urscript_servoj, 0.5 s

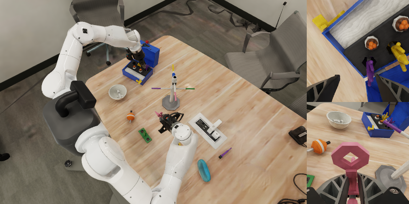R joints -68 -29 59 -107 25 3 61, 367 -104 182, 8 82 -57, 97 8 24, 12. L joints -25 -52 65 -67 64 -42 19, 544 323 142, 22 -13 -97, 33 94 -5, 49. Camera 44 -447 1146, 31 41 -86, 79 -61 0
servoj([-1.1947, -0.4988, 1.0273, -1.8651, 0.4324, 0.0571, 1.0676]) # right
rq_move(219) # right
servoj([-0.4350, -0.9048, 1.1265, -1.1700, 1.1236, -0.7362, 0.3232]) # left
rq_move(102) # left

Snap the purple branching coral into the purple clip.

rq_move(255) # right
servoj([-0.4198, -0.9598, 1.1940, -1.1062, 1.1343, -0.6904, 0.3836]) # left
rq_move(99) # left
